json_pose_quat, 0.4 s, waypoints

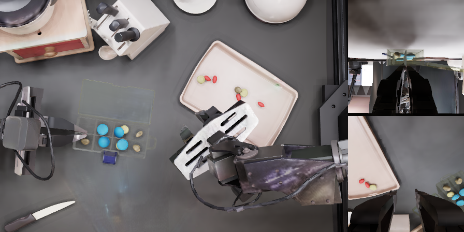R 11 -93 74, 22 13 -97, -63 78 -4, 25. L -4 114 37, -9 -90 -44, 100 -10 0, 0. Camera -2 19 702, 4 -12 -99, -1 -99 12
{"right": {"position": [0.011, -0.093, 0.074], "rotation": [0.128, -0.331, 0.934, 0.025], "gripper": 0.025}, "left": {"position": [-0.004, 0.114, 0.037], "rotation": [0.356, 0.627, 0.569, -0.394], "gripper": 0.000}}

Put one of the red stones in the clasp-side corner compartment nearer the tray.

{"right": {"position": [0.027, -0.208, 0.068], "rotation": [0.048, -0.404, 0.914, 0.009]}, "left": {"position": [-0.003, 0.123, 0.027], "rotation": [0.345, 0.633, 0.577, -0.384]}}
